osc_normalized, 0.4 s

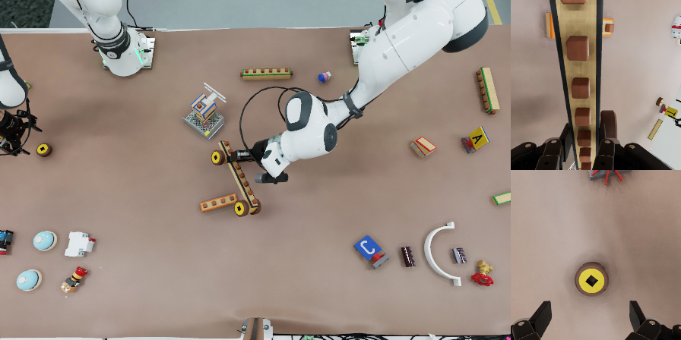R 399 -769 79, 0 3 -100, -97 23 0, 86. L 479 -55 116, -9 -76 -64, 28 -64 72, 31. Camera 861 37 1038, -35 -2 -94, -1 100 -2

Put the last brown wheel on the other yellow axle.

[-0.002, -0.014, -0.003, -0.010, -0.005, -0.023, -0.94, 0.000, 0.000, 0.000, 0.000, 0.000, 0.000, 1.00]
